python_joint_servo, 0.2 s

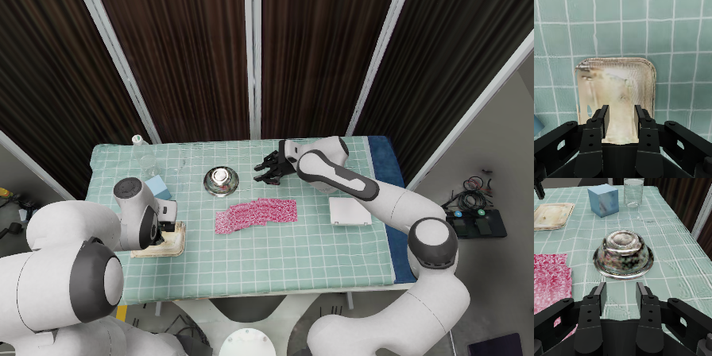R joints -49 81 68 -104 -22 143 -129, 619 11 76, -5 83 -56, 100 5 -2, 34. L joints -17 -3 28 -162 4 160 46, 361 313 80, 0 0 -100, -99 -11 0, 29. Camera -17 -49 1189, 49 2 -87, 8 -100 2
right.servo_j([-0.855, 1.415, 1.181, -1.817, -0.380, 2.493, -2.254])
right.gripper.move(0.034)
left.servo_j([-0.298, -0.055, 0.492, -2.833, 0.067, 2.785, 0.806])
left.gripper.move(0.029)

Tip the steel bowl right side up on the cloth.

right.servo_j([-0.843, 1.428, 1.188, -1.786, -0.362, 2.460, -2.291])
left.servo_j([-0.286, -0.086, 0.491, -2.834, 0.103, 2.754, 0.782])
